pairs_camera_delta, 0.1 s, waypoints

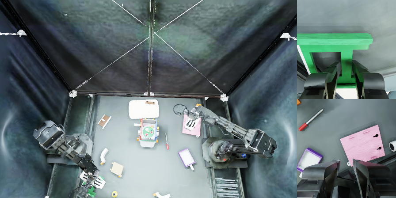R 269 162 1130, -1 45 89, 52 -76 39, 23. L -336 536 1100, -18 73 66, 91 38 -17, 17. Camera 1254, 2 -44 -90

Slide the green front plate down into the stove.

R: position x=+0 y=-8 z=-18 rotation rx=+0.5 ry=-0.4 rz=-0.4 grip=+1 | L: position x=+1 y=-6 z=-9 rotation rx=+0.4 ry=-0.2 rz=+0.5 grip=-17
